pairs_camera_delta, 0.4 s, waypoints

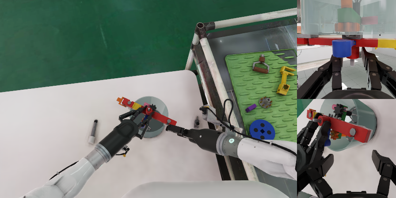R 93 119 897, -58 -7 81, 75 36 56, 70. L 0 48 939, 65 -56 52, -75 -61 27, 33. Camera 1037, 0 -40 -92

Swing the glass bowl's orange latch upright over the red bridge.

R: position x=+0 y=+0 z=+0 rotation rx=+0.0 ry=+0.0 rz=-0.1 grip=+1 | L: position x=-8 y=+8 z=-6 rotation rx=-0.2 ry=-0.1 rz=+0.1 grip=+1
